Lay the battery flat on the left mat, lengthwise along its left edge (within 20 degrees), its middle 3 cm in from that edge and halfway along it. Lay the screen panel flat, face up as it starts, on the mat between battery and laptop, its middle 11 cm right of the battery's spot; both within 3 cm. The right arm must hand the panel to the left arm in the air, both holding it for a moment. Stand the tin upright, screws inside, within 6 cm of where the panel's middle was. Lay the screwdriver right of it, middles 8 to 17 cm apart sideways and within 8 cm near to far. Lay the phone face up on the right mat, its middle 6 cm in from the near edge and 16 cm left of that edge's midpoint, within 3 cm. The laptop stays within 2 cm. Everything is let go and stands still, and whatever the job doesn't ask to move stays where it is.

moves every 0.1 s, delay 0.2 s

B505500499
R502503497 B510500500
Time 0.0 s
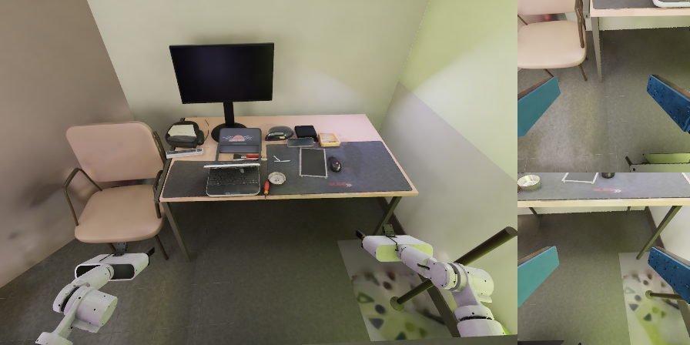C543 R599693374497564576600502502094e606643244 L392698361498568573600500503094e391643234 E500543

R501503497 B515500501
R501502498 B518500501
R501501498 B519501502
B519501502
B519501502
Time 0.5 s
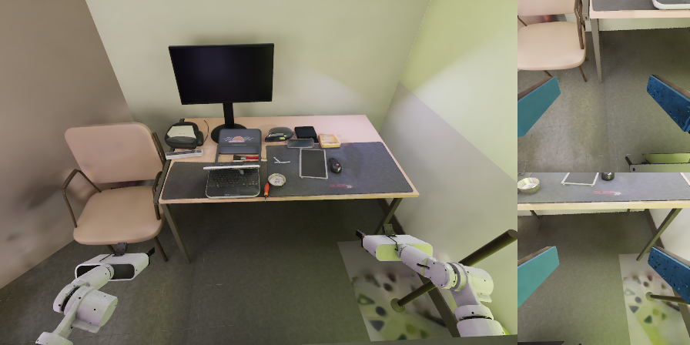C544 R601692373497564576600502502094e607642243 L394698361499568573600500502094e392643233 E500543

B519501501
B520501502
B520501502
B520501502
B519502502
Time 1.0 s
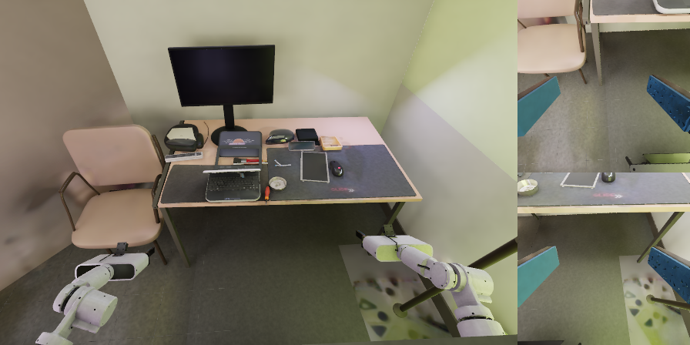C543 R601691374496565576600502503094e608641244 L394697360498568573600500503094e393642233 E500543

B519502502
B519502502
B519502502
B519501502
B519501502
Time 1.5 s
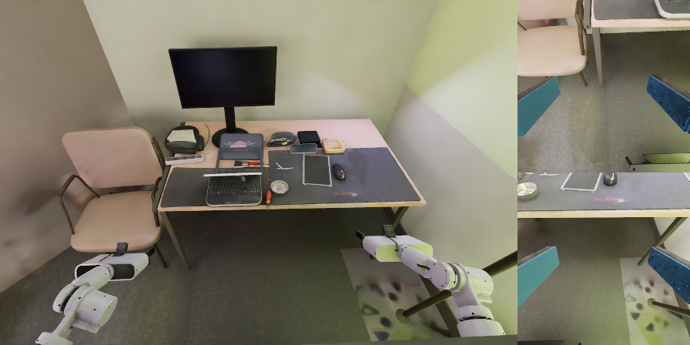C543 R607689372496565576600502503094e615639243 L401694358498568573600500504094e400639231 E500543

B519501502
B519502502
B520502502
B520502502
B520502502
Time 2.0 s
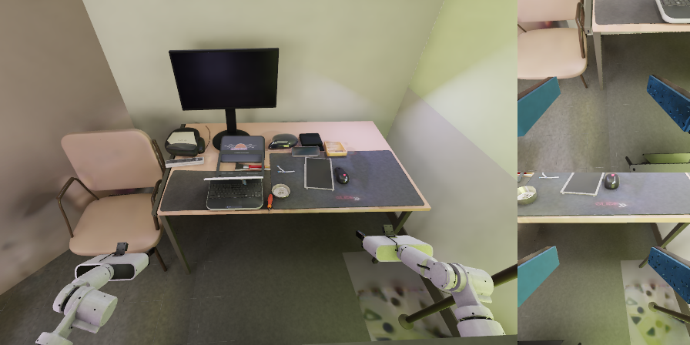C543 R602690375497565576600502502094e608640245 L395695363498568573600500503094e393640236 E500543

B520501502
B519501502
B519501502
B519502501
B519502501
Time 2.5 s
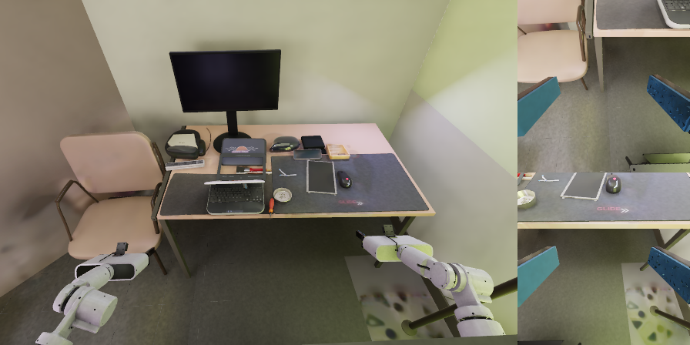C542 R601691373496565576600502503094e608640243 L394696359498568573600500504094e393641231 E500543

B519502502
B519502502
B519501502
B519501502
B520501502
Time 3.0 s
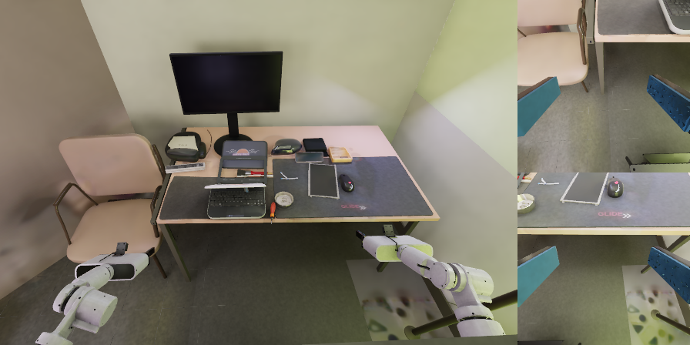C542 R600687379497565576600502502094e606637249 L393692367498568573600500503094e391637239 E500543

B520502502
B520502502
B519502502
B519502502
B519501502
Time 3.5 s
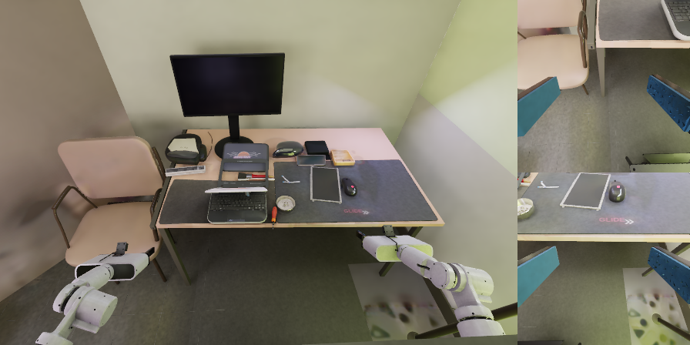C544 R599690374496565576600502503094e607639244 L392695360498568573600500503094e392640233 E500543

B519501502
B519501502
B519502502
B519502502
B519502502
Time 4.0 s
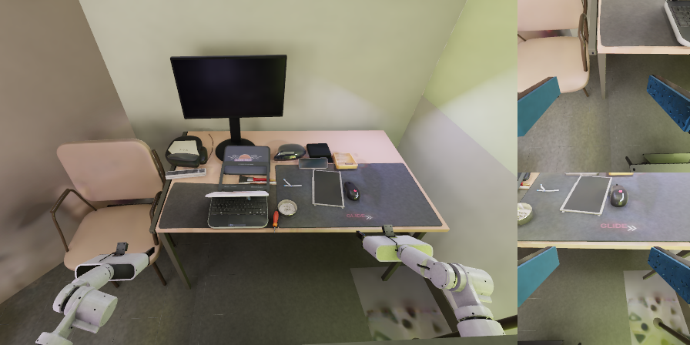C543 R598691373496565576600502503094e606640243 L391696359498568573600500503094e391641232 E500543

B520501502
B520501502
B520501502
B519502502
B519502502
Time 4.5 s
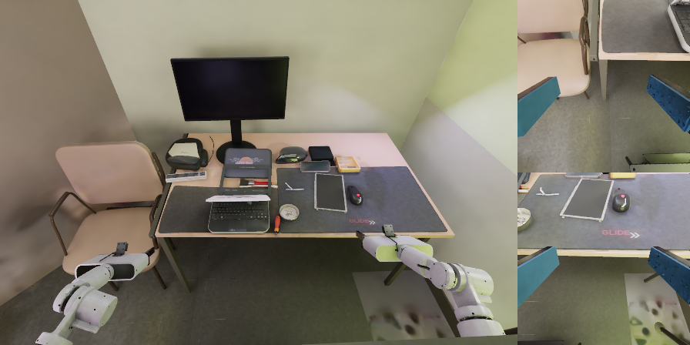C543 R601689376497565576600502502094e608638246 L394694364498568573600500503094e393639236 E500543

B519502502
B519502502
B520501502
B520501501
B520501501
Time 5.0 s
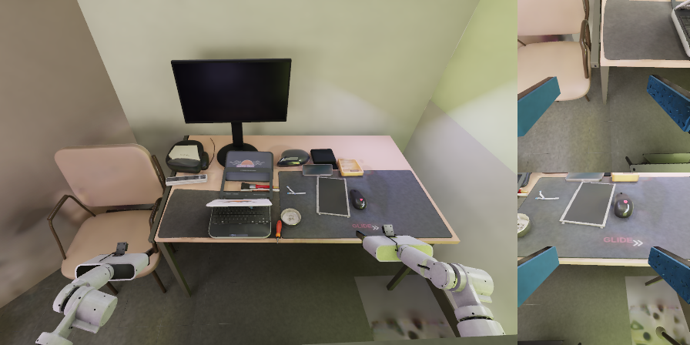C543 R602692375497565576600502502094e608642245 L395697364499568573600500502094e393642236 E500543

B519501502
B519502502
B519502502
B519502502
B519502502
